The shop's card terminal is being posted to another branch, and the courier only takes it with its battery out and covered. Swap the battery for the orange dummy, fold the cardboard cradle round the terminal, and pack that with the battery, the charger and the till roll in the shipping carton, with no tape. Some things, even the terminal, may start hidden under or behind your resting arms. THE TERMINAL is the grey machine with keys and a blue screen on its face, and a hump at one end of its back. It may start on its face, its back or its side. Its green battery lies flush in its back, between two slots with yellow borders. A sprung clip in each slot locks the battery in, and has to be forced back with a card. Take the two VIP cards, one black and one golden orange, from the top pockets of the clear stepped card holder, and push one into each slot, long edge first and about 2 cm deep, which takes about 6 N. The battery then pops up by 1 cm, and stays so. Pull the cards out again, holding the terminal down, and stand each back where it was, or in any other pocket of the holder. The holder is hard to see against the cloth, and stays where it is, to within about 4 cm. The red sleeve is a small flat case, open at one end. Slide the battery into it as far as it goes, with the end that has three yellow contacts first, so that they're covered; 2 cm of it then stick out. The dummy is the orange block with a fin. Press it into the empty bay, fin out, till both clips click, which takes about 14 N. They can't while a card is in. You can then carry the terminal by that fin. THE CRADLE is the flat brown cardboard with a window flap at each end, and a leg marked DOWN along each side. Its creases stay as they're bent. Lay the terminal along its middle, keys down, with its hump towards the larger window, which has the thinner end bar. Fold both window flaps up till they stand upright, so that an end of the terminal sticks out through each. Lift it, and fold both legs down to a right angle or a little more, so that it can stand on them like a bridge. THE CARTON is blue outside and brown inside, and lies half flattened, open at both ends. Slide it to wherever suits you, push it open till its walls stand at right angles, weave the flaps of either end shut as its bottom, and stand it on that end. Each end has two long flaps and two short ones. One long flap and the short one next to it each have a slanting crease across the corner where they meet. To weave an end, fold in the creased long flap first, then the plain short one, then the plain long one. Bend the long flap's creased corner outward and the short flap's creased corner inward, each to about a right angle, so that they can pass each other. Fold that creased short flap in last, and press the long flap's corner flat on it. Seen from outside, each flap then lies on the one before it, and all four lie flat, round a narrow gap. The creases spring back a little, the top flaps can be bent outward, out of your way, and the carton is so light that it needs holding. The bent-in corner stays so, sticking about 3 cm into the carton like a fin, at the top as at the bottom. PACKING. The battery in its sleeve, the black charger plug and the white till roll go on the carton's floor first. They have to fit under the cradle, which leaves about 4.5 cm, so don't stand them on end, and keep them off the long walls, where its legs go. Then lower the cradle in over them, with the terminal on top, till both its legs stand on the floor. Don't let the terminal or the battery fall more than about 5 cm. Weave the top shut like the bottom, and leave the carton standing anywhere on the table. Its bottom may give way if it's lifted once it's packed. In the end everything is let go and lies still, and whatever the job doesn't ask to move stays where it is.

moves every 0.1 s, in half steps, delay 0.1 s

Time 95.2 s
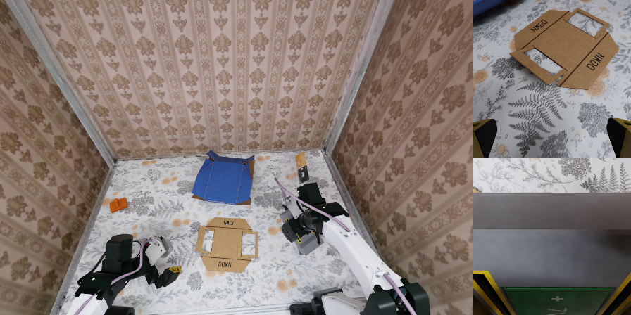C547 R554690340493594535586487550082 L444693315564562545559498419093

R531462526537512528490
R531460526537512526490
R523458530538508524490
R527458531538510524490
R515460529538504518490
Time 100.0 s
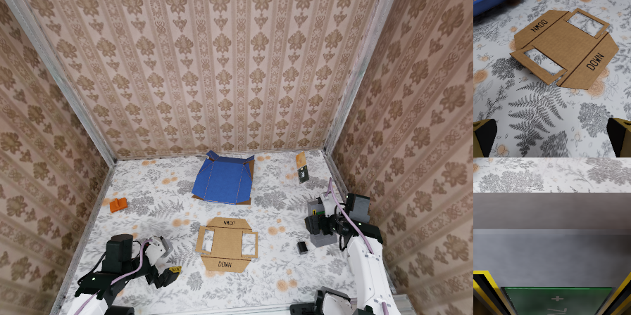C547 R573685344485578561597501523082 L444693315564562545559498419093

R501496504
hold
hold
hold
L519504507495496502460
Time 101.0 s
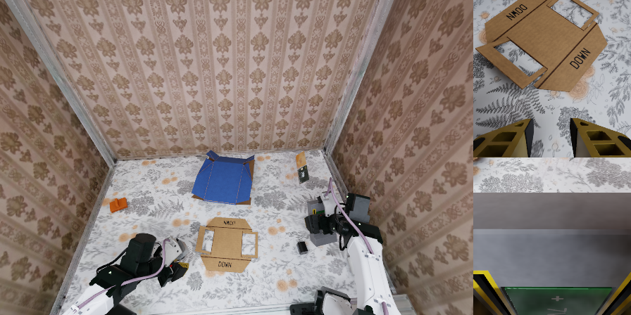C547 R573684345485577562597500524082 L455699312560572535558491419030

L561490566488450509500
L559486561492456506500
L567490556489458507500
L569496552487456508500
L565500544488462509500
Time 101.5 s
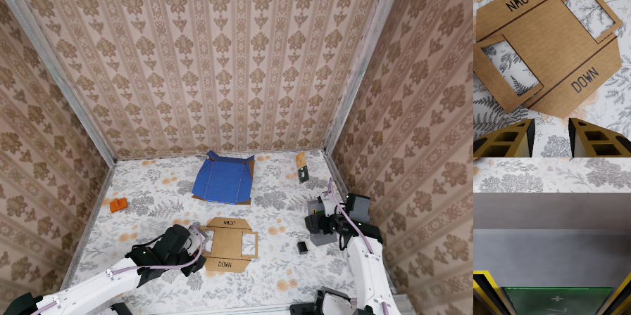C547 R573684345485577562597500524082 L468701319546583533573486433029

L562508539483462511500
L560514534479462516500
L554516528479466516500
L552522521476466519500
L550526516473464522500
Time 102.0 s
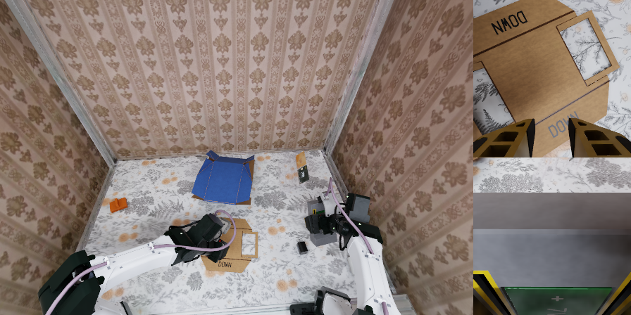C547 R573684345485577562597500524082 L484702326536588530584483448029

L544526514475468523500
L545530510472468524500
L542534507469468527500
L538534505472470526500
L538538501471470528500
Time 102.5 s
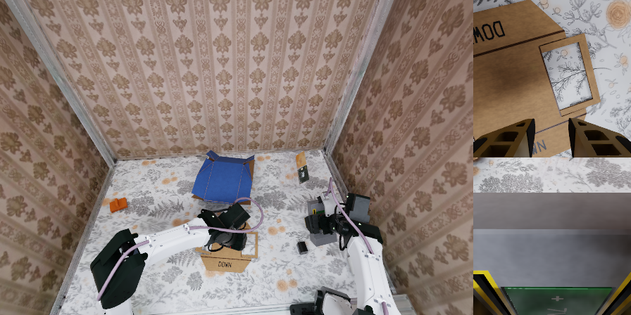C547 R573684345485577562597501523082 L500704332527594522592482466029

L532538492469472527500
L531536492469474527500
L510534484474480525500
L499532478474484525500
L498532476477486524500
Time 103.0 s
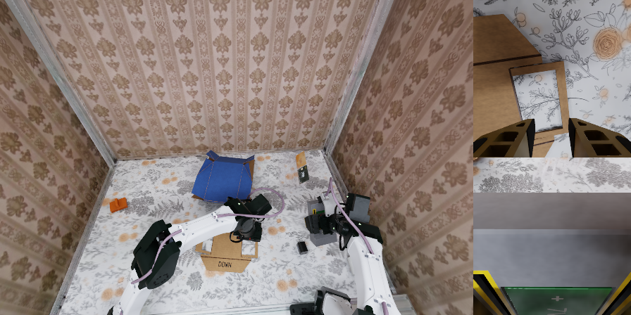C547 R573684345485577562597501523082 L511706337518597514597485481029

L505530480477488522500
L502534477480490520500
L496534475480490520500
L492532474482492521500
L494530476483492519500
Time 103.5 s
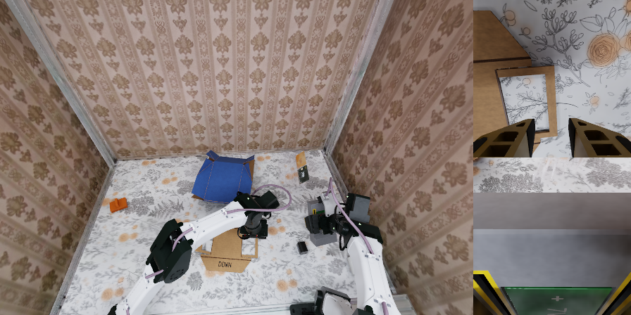C547 R573684345485577562597501523082 L516707338514599508598487488029

L494530476483494519500
L492532476483494519500
L488532474484494520500
L480532472486496521500
L478530471487498519500
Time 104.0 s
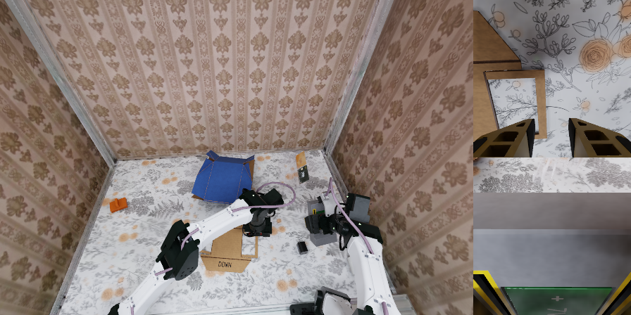C547 R573684345485577562597501523082 L519707339513599505599488492029

L480528474490498518500
L481528476490500516500
L483530477490500516500
L483530477490500516500
L483530477490500516500
L484530479491500514500
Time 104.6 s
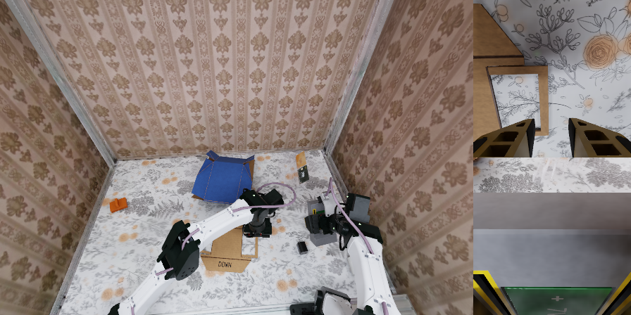C547 R573684345485577562597501523082 L518707338511599503599489493029

L484530479491500514500
L486526480493500513500
L485520482493500513500
L486520485494500511500
L486518485494498511500
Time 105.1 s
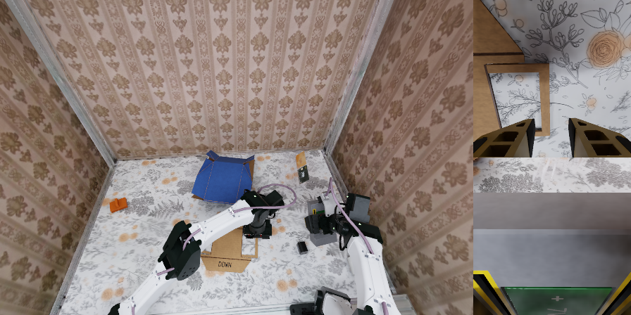C547 R573684345485577562597501523082 L518709337510599502599490492029

L486518486494498511500
L486520486494498511500
L486518486494500511500
L486518486494500511500
L486518486494500511500
L486518486494500511500
L488518487494500511500
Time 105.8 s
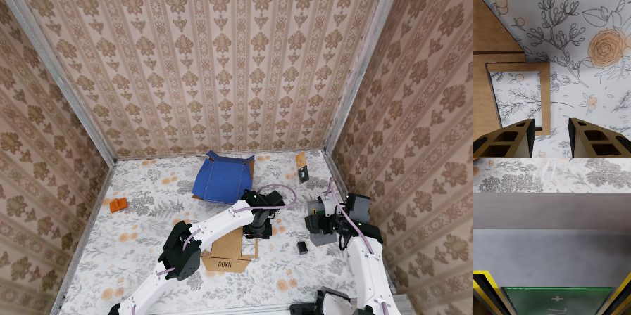C547 R573684345485577562597501523082 L518709337510600502599491493029

L489516488495500509500
L493510491498500506500
L494504494
L493504495
L493504495
L495504496
L495504496
L493504495
L493504495
L493504495
L493504495
L493504495
L496512494
L496520494499500504500
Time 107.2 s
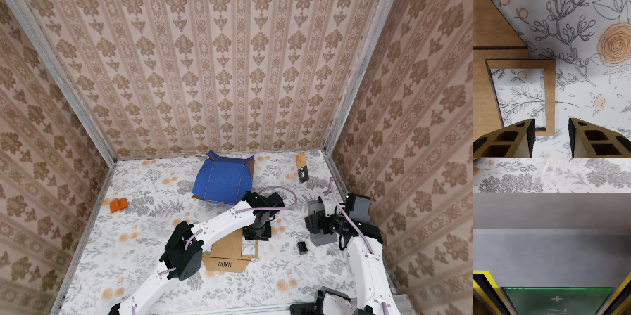C547 R573684345485577562597501523082 L517711336506600499600494493029

L501524496501500504500
L504526499
L506534500
L506540502
L506536506
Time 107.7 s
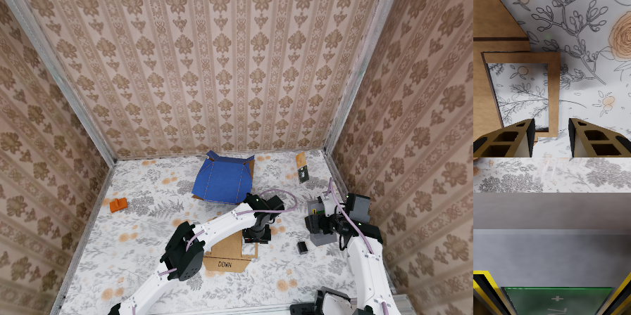C547 R573684345485577562597501523082 L516714334504600498600496493029

L507534509504500501500
L509532510
L507528509
L509526510506500500500
L509524512507500498500
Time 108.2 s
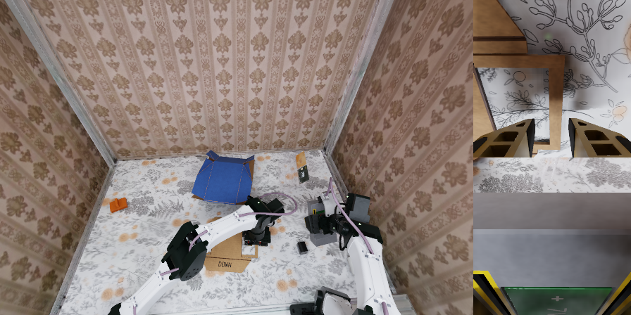C547 R573684345485577562597501523082 L516717333503600497600497492029

L507526511506500500500
L505528510
L505522510
L505520510
L503520510
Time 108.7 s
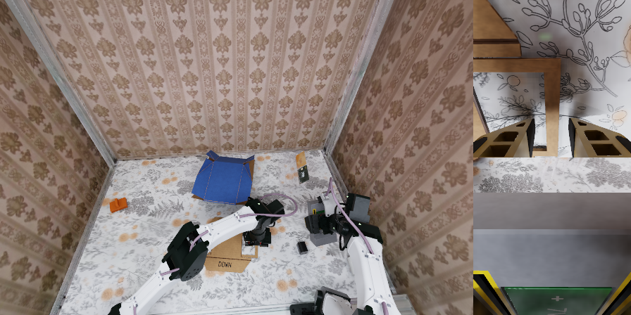C547 R573684345485577562597501523082 L517719333503600497600497492029

L503518510
L502518511
L500518511
L501518509
L501518509
L502516511
L502514511
L502514511
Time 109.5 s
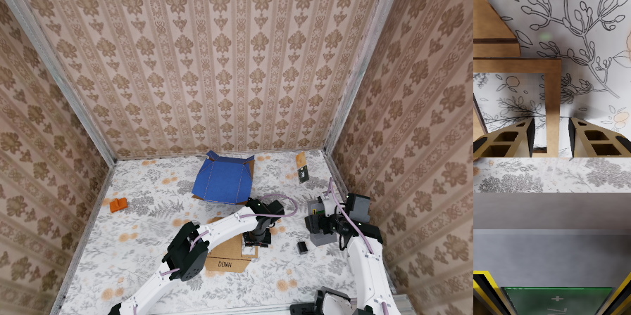C547 R573684345485577562597501523082 L517719333503600497600497492029

L502514511
L502514511
L502514511
L503514510
L501514509
L501512509
L501512509
L501512509
L502510507
L502512507
L501512509
L502512507
L501512509
L501510509
L502510507
L502510507
L501510509
L501510509
L501510509
L502510507
L501510509
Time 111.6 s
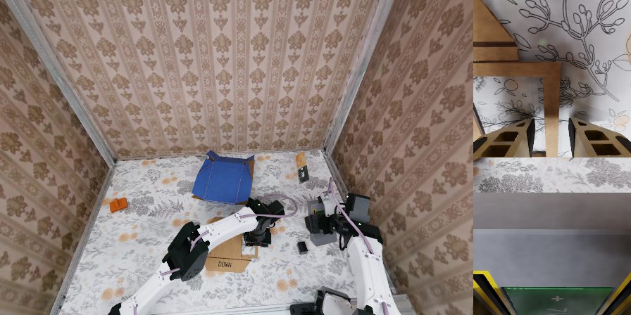C547 R573684345485577562597501523082 L517720334503600498600497492029

L502508507
L502506507
L502506505
L502506505
L502506505
L501506504
L501506504
L501506504
L501506504
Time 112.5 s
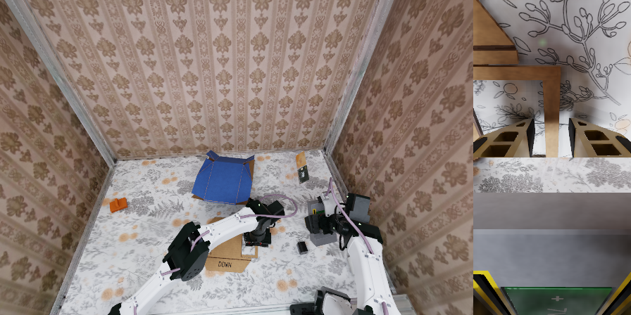C547 R573684345485577562597501523082 L517721334503600499600497492029

L501506504
L501506504
L501506504
L501506504
L501506504
L501506503
L499506502
L499506502
L499506502
L499504502
L499504502
L499504502
L499504502
L499504502
L499504502
L499504502
L499504502
L500504500
hold
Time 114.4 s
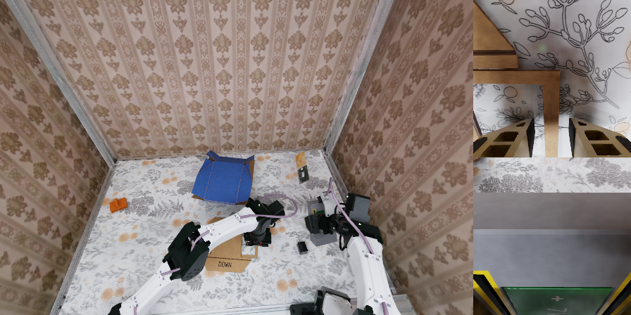C547 R573684345485577562597501523082 L517721335503600500600497492029

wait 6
L500502500500500500495
L500502500500500500495
L501502498498500499494
L501502498498500499494
L501502498498500499494
L503502499499500497494
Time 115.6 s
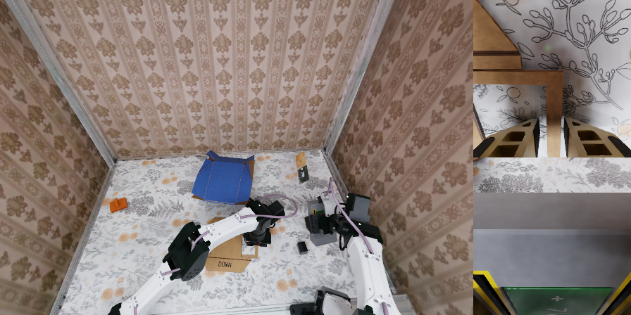C547 R573684345485577562597501523082 L516721335502600500600498492020

L503502497499500497494
L503502497497500497494
L503502497497500497495
L504502495497500497495
L506502496497500497495
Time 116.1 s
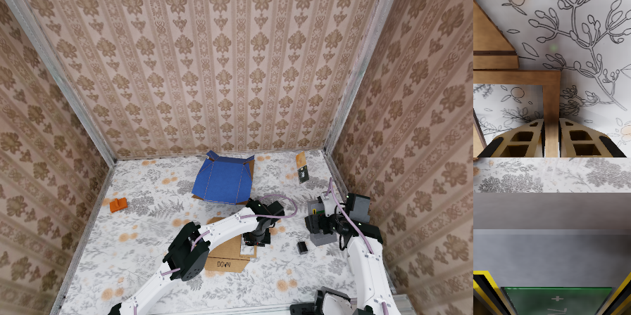C547 R573684345485577562597501523082 L516721335501600501600499492011

L506502496497500497495
L506502496497500497495
L506502496497500497507
L506502496
L506502496
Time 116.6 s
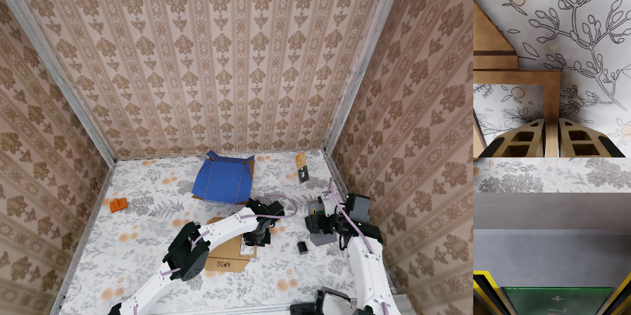C547 R573684345485577562597501523082 L516721335501600501600499492010

L505502498
L505502498
L505502498
L505502498
L503502497
L505502498
L503502497
L505502498
L505502498
L503502497
L505502498
L503500497497500490500
L503496497496500486500
L503494497497500480500
L505492498495500477500
L503488497494502475500
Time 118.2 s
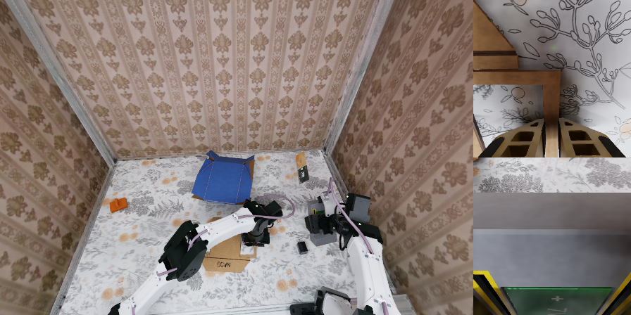C547 R573684345485577562597501523082 L516721335506600501600494493010

L505486498495504473500
L505484498495504473500
L505480498494504475500
L505478498495504473500
L501474496495504473500
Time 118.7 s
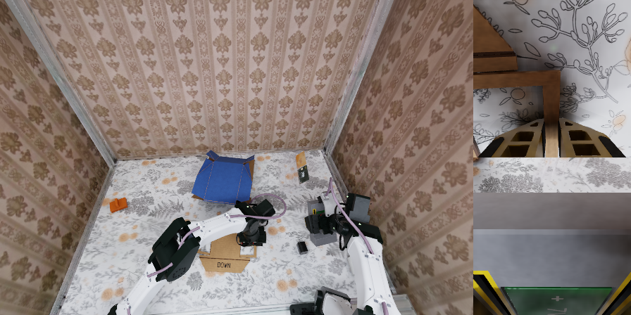C547 R573684345485577562597501523082 L516721335519598500598481495010

L501472496496506471500
L503468499496506471500
L501466498498506470500
L501464496498506470500
L499462496497506471500
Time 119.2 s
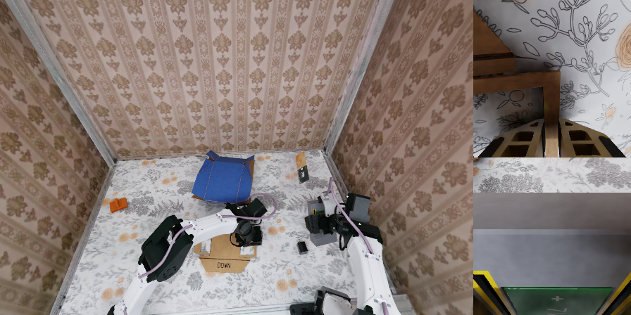C547 R573684345485577562597501523082 L516720335534594498594465495010

L499458497499506472500
L496456499499506472500
L494454500499506472500
L495452502502506471500
L494450504502504471500
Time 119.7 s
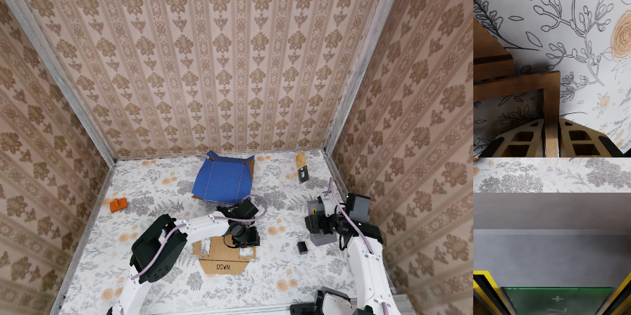C547 R573684345485577562597501523082 L515720334547588495588453496010

L494448506504504470500
L497444509504504470500
L498444512506502472500
L499442515508502473500
L501442515507502479500
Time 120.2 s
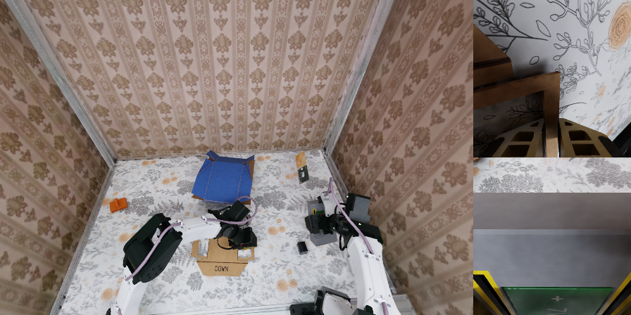C547 R573684345485577562597501523082 L514720332558581492581442497010

L501444515508502484500
L503444516509502486500
L503446516510502489500
L503446516510502489500
L503446516510502489500
L503446516510500489500
L503446516510502489500
L503446516510502489500
L503446516510502489500
L503446516510502489500
L503446516510502489500
L504448514510502489500
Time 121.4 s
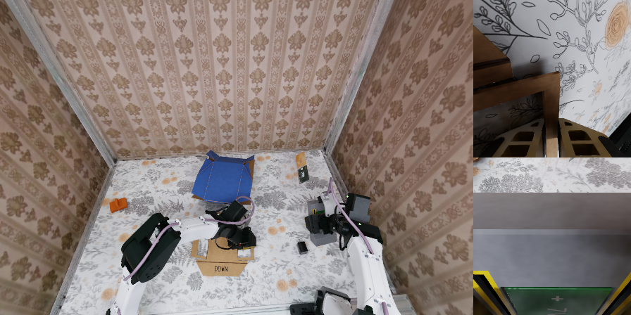C547 R573684345485577562597501523082 L513719333561579491579439498010

L504454512510502491500
L504474506506502494500
L502490501
L502496501
L501496503
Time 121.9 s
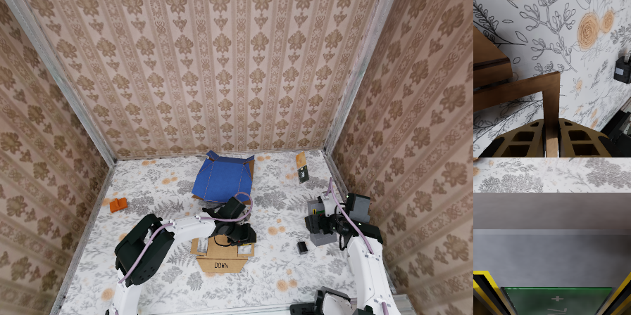C547 R573684345485577562597501523082 L513714334564577494577436495010

L503494503
L503494503
L503494503
L503494503
L503494503
L503494503
L503494503
L503494503
L503494503501500498517
L503494503501500498517
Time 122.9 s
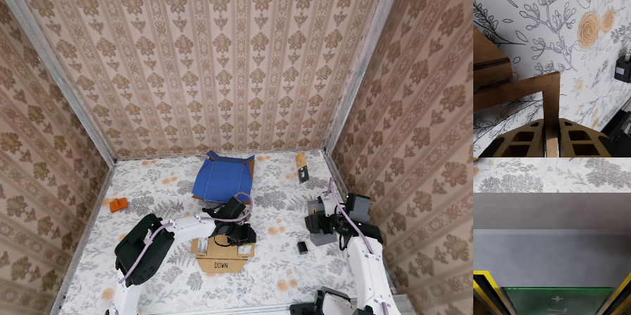C547 R573684345485577562597501523082 L513714334564577494577436495013

L503494503501500498510
L503494503
L503494503
L501496503
L501496503
L501496503
L501496503
L501496503
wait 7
L495490502
L489482502
L476468502
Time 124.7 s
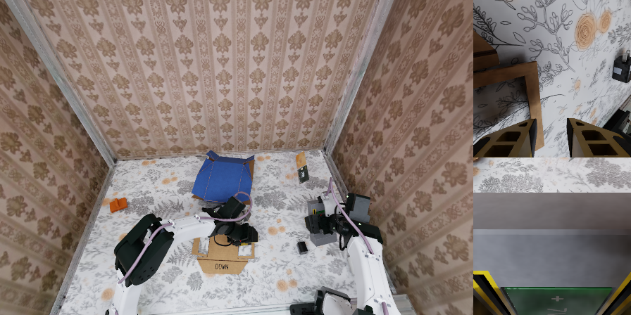C547 R573684345485577562597501523082 L513713334565576494576435494026

L462462499
L439468487506504506500
L419482471513508511500
L403502457522514516500
L399514456529516519500
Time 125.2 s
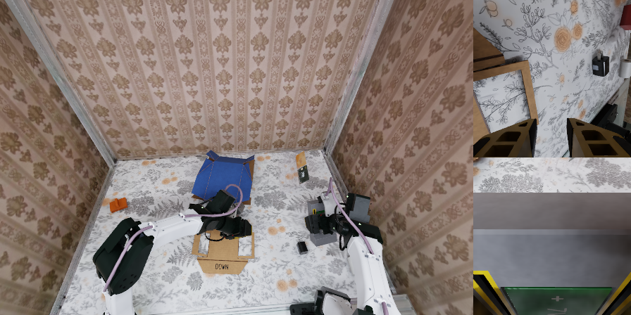C547 R573684345485577562597501523082 L506701336568573501572432487026

L423524471523512519500
L425524478529512519500
L420520480536514517500
L430522482528510516500
L430510488536512513500
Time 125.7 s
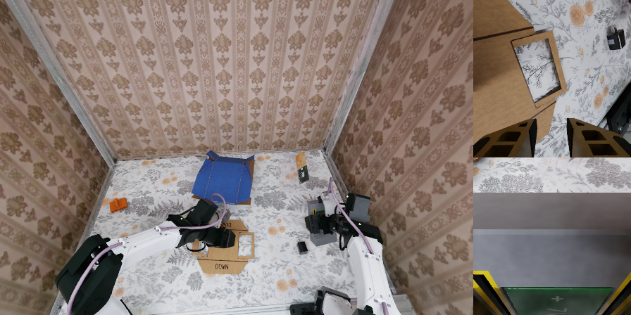C547 R573684345485577562597501523082 L493700329565576506574439470026

L429508492540514512500
L434518487531510513500
L432512489533510514500
L429508490540514514500
L438516489531510513500
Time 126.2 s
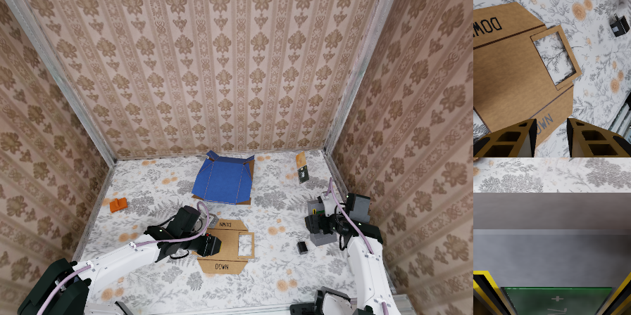C547 R573684345485577562597501523082 L479697325564574518571450451026

L434512489533512514500
L429512485538514513500
L436518488529510514500
L433512485533512514500
L430512482534516517500
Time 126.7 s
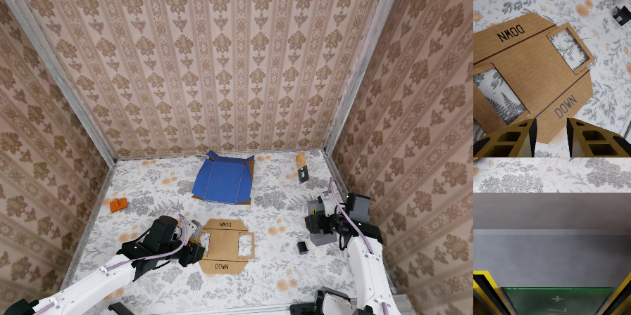C547 R573684345485577562597501523082 L467695322565570530569463437026

L438522478524512515500
L442520473521514514500
L448526467516518514500
L443532463512516515500
L462532463504516512500
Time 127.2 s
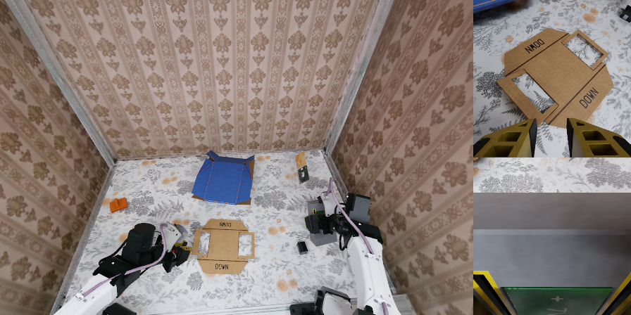C547 R573684345485577562597501523082 L454691322564563545566485427026

L472532465500516511500
L477536464497514509500
L474536465497512509500
L478534467495510507500
L484534469494510506500
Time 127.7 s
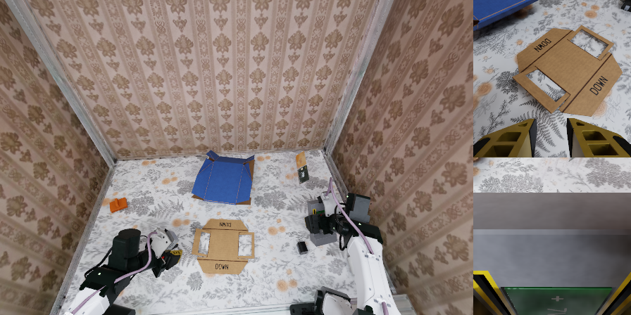C547 R573684345485577562597501523082 L448689320564559549563497422026

L489536471490510505500
L489536471490510505500
L487534472490508505500
L489534473489508502500
L495534473487506502500
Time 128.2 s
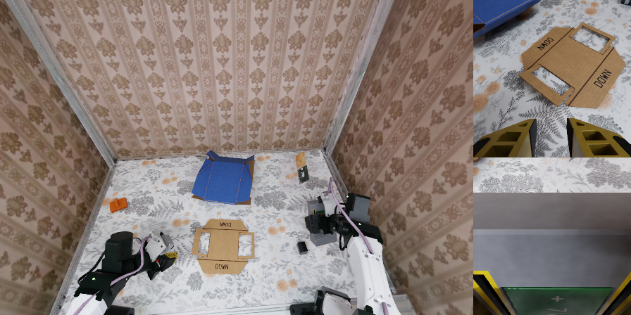C547 R573684345485577562597501523082 L444689319564558551560503420026

L501536473485506501500
L503534473483504500500
L502534477480504502500
L501534479480502502500
L503532480483502500500
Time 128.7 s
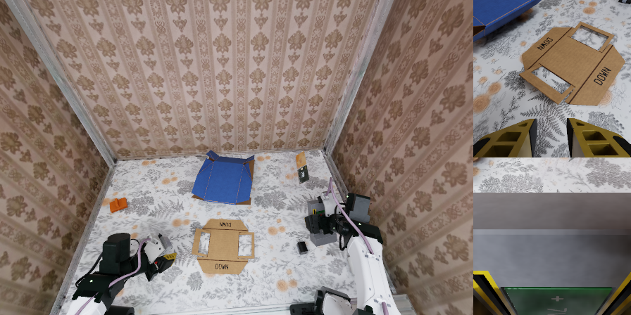C547 R573684345485577562597501523082 L444689318564557551559505419026

L502530482483502500500
L502530482483502500500
L502530482483502500500
L502530482483502500500
L502528482483502500500
L502528482483502500500
L502528482483502500500
L502528482483502500500
L502528482483502500500
L502526484485500499500
L500522487487500500500
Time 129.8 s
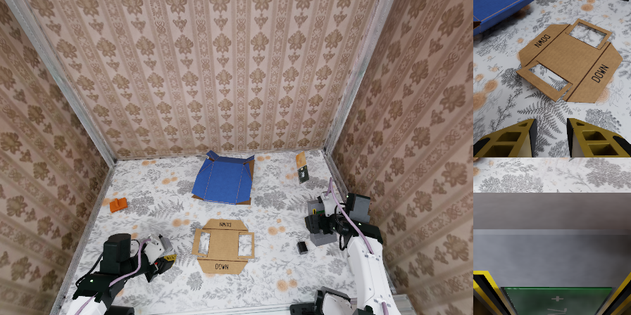C547 R573684345485577562597501523082 L444690317564559549558504419026

L501516492492500499500
L502510494
L501508496
L501508496
L501508496
L501508496
L501508496
L501508496
L501508496
L499508496
L499508496
L518512502489494500500
L536516506484488503500
L557520518476478506500
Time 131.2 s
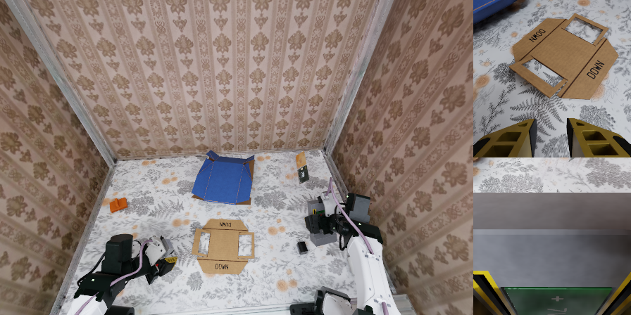C547 R573684345485577562597501523082 L446693315565562544557499418026

L562516539475464510500
L549504553482458508500
L554486570489450507500
L562478577492448506500
L561472573497454503500
